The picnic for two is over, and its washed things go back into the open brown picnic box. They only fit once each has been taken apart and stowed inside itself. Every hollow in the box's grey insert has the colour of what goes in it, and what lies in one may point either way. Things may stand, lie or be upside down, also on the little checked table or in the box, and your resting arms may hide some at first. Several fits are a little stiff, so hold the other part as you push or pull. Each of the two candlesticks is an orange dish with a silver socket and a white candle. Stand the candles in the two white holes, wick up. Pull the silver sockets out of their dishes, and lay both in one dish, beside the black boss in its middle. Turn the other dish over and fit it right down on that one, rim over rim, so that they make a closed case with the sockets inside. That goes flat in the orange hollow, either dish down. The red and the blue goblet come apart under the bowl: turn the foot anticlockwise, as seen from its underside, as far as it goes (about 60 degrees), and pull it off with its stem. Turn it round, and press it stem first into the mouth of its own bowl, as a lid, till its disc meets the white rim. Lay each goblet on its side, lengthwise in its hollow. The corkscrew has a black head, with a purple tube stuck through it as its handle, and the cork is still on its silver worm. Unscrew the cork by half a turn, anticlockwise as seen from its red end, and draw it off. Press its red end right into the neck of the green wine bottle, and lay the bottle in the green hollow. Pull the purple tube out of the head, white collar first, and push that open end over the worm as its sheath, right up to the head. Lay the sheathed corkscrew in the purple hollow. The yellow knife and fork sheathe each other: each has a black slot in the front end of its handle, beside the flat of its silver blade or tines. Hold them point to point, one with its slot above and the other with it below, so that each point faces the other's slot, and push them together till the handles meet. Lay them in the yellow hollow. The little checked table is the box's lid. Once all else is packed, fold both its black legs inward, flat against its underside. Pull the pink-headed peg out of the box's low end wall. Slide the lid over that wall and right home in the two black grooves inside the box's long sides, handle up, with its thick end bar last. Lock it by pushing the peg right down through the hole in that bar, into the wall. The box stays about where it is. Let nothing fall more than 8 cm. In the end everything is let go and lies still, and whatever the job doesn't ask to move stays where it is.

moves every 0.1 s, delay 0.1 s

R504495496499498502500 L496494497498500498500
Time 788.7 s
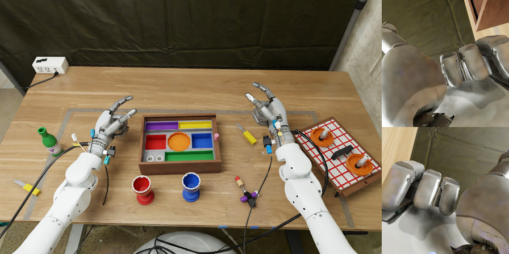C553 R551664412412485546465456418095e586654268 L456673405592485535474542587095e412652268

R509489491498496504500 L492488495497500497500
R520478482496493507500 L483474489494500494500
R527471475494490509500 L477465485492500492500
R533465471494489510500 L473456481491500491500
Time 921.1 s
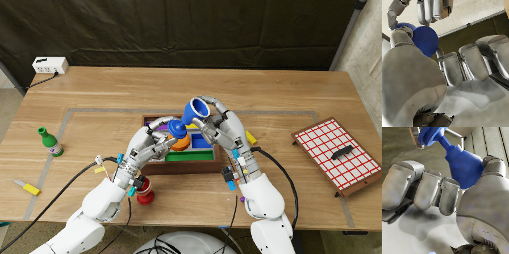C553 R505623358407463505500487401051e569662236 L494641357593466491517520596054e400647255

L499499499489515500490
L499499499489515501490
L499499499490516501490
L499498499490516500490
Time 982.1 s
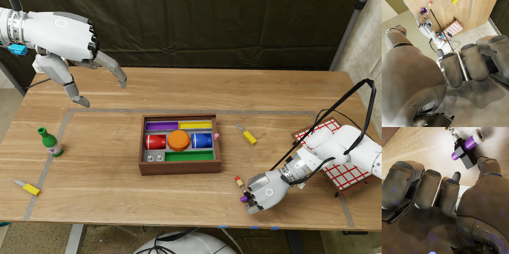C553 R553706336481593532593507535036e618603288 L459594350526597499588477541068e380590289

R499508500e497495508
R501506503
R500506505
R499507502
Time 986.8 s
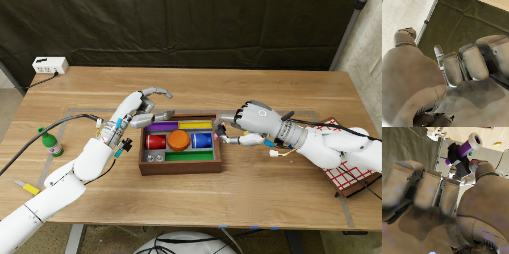C553 R522652366429569517542560432013e619600287 L488645384593531518485489598042e394639267

R484483509486505512491e497508503 L501503500
R484484509485504512491e496509504 L501502500
R484485509485504513491
R483485509485503513491
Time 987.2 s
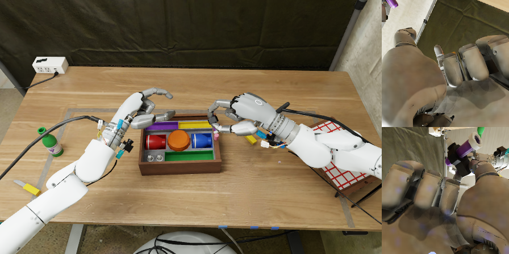C553 R517645371420559510526550417013e617602289 L488646384593530519484490598042e394640266

R483485509485502513491
R484485509485502513491
R485486510486502513491
R484487509486501513491
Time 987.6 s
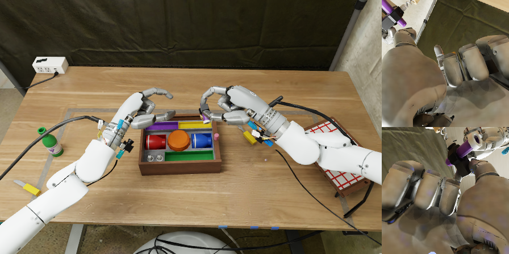C553 R511638376410544504513535407013e615604292 L489646384593530519484490598042e395640266

R484488508487500513491
R486490507489500511491
R489493505491500509491
R491495503493499508491
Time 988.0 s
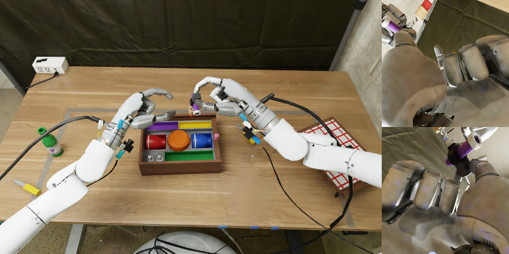C553 R506633381404529499507520402013e612606296 L489646384593530519484490598042e395640266

R492496502494499507491
R493498503495499505491
R494497502495500505491
R495497502496500505491
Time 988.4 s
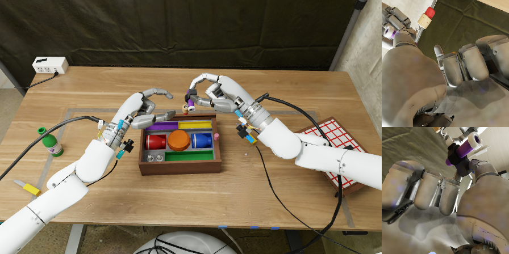C553 R503631382402520497506513401013e610608298 L489646384593530519484490598042e395640266

R494498501496499505491
R494498502496499505491
R496499501497500503491
R498499499
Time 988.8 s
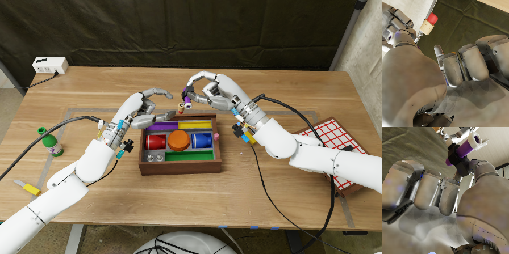C553 R501630384401513496505508400013e608609299 L489646384593530519484490598042e395640266

hold
hold
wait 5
L505503501
L509505501500499499500
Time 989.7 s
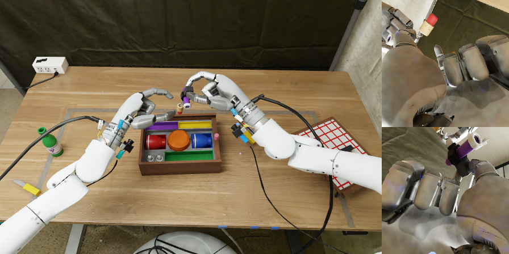C553 R501629383401513496505507400012e608609299 L489646384593530519484490598042e395640267

L511505502
L510503502501499499500
L508502502
L505500501
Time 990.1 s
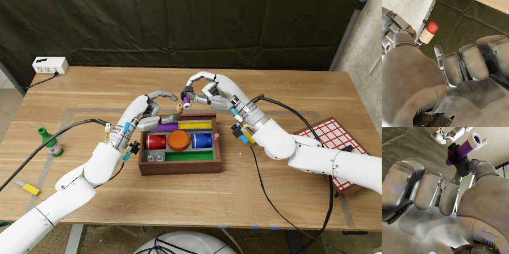C553 R501629383401513496505507400012e608609299 L492648384593529520482490598042e398642267

L505500502
L506500502
L507501502
L505500502
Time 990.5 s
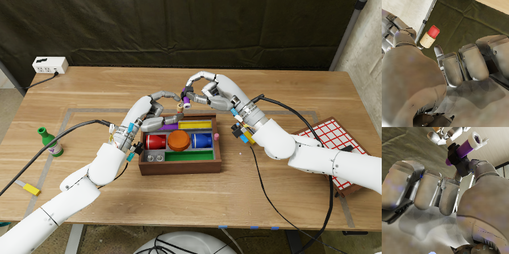C553 R501629383401513496505507400012e608609299 L494649384593529520482490598042e399643268

L502499502
L500498501
L500498501501500500460
L500498501501500500460
